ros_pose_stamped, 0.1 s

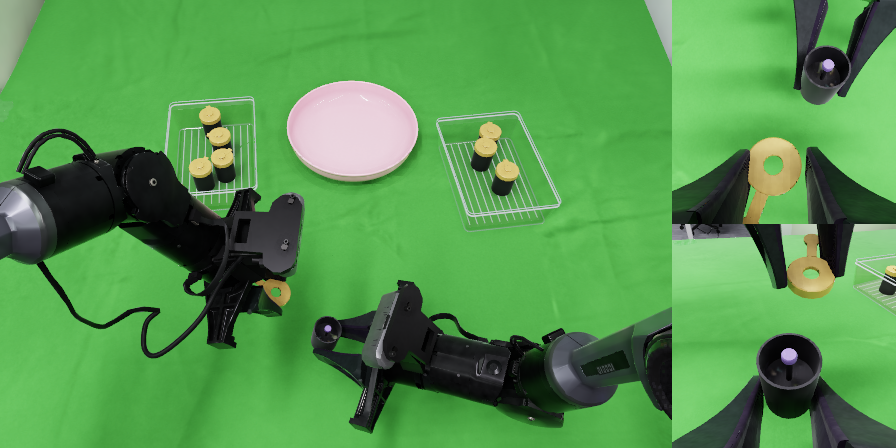R 273 0 89, 30 89 -35, 95 -29 7, 27. L 305 58 136, 10 -46 -88, -99 3 -12, 31. Camera 9 -25 688, 57 4 -82, 6 -100 0
right_pose: {position: {x: 0.2732, y: 0.0004, z: 0.0889}, orientation: {x: -0.649, y: -0.504, z: -0.474, w: 0.316}}
right_gripper: {position: 0.0270}
left_pose: {position: {x: 0.3055, y: 0.0584, z: 0.1356}, orientation: {x: 0.666, y: -0.706, z: 0.206, w: 0.124}}
left_gripper: {position: 0.0314}

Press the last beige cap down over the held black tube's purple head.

right_pose: {position: {x: 0.2735, y: 0.0007, z: 0.0889}, orientation: {x: -0.649, y: -0.504, z: -0.474, w: 0.316}}
right_gripper: {position: 0.0134}
left_pose: {position: {x: 0.2734, y: 0.0121, z: 0.1532}, orientation: {x: 0.598, y: -0.744, z: 0.221, w: 0.200}}
left_gripper: {position: 0.0181}
